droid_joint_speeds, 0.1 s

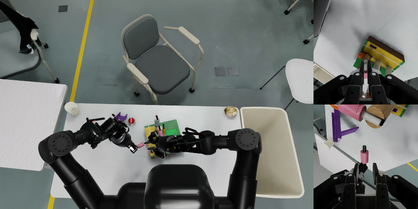R joints 97 -16 -12 100 -127 18 13, 283 85 290, 10 64 -76, -79 -41 -45, 30. L joints -118 38 42 -104 62 -38 -15, 277 157 257, -6 -37 -93, 72 62 -30, 8. Camera 28 29 1372, 41 3 -91, 6 -100 0

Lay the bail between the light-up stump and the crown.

[0.00, 0.00, 0.00, 0.00, 0.00, 0.00, 0.00, 0.65, -0.04, -0.04, -0.02, -0.05, -0.11, 0.00, 0.09, 1.00]
